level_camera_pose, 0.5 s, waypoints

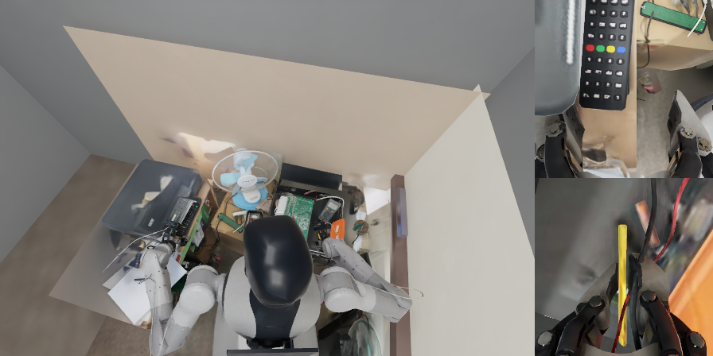R 318 1381 427, -6 89 44, 97 -5 22, 7. L -458 1268 418, 16 71 69, 97 0 -23, 84. Camera 1399, 0 85 53, 100 0 0
R579845357494589544597495522007 L386817354516571569597500477084

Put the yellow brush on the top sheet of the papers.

R580845357494589544597495522000 L385817354516571568597500477051
